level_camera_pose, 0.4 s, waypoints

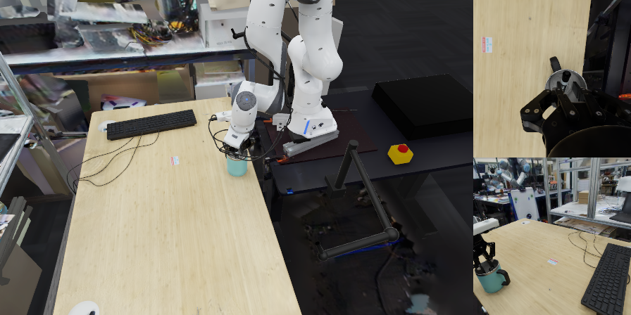R 7 943 964, -8 96 28, 96 -1 28, 31. Camera 1050, 0 71 70, 100 0 0
R502736491492596528596499528031

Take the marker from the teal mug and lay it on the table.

R501739492493596527596500528031
